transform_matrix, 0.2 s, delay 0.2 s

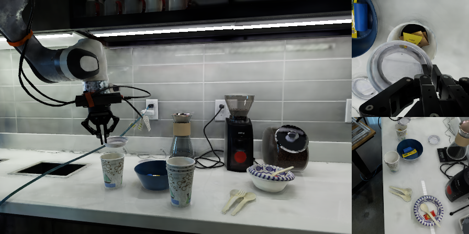R 400 345 171, 11 9 -99, -97 22 -9, 10. Camera 250 -418 325, 51 85 -9, 86 -52 -1
matrix: -0.213 -0.971 0.110 0.400 -0.971 0.222 0.086 0.345 -0.108 -0.089 -0.990 0.171; gripper: 0.010

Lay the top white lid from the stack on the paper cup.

matrix: -0.212 -0.972 0.103 0.400 -0.972 0.221 0.084 0.346 -0.104 -0.083 -0.991 0.170; gripper: 0.000
